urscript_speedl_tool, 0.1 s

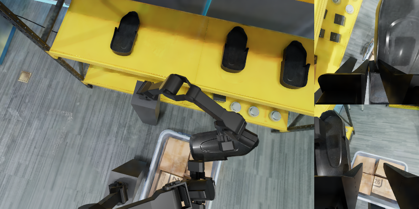R 190 765 -149, 63 78 -2, -4 1 -100, 40. L 303 854 70, 17 99 1, 13 -2 -99, 15. Camera 1003, 0 97 23, 100 0 0

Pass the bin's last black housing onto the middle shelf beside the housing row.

speedl(in_tool([0.000, 0.000, 0.000, 0.00, 0.00, 0.00]), a=5) # right
rq_move(138) # right
speedl(in_tool([0.145, -0.223, 0.038, 0.09, -0.05, -0.36]), a=5) # left
rq_move(255) # left
